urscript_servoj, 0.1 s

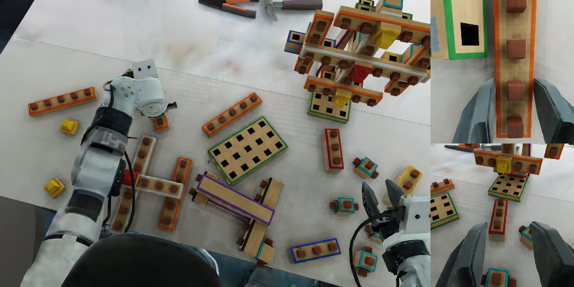R joints -33 -107 83 -15 96 -44 11, 296 -278 142, 90 29 -32, 30 -95 -1, 39. L joints -76 24 -7 65 -78 58 60, 404 185 24, 29 16 -94, 48 -88 0, 31. Camera 90 -33 687, 37 9 -92, 24 -97 0
servoj([-0.5783, -1.8720, 1.4449, -0.2660, 1.6679, -0.7616, 0.2000]) # right
rq_move(134) # right
servoj([-1.3273, 0.4168, -0.1164, 1.1352, -1.3650, 1.0118, 1.0425]) # left
rq_move(158) # left

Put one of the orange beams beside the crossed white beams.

servoj([-1.3473, 0.4282, -0.0762, 1.0665, -1.4232, 1.0991, 1.1425]) # left
rq_move(255) # left
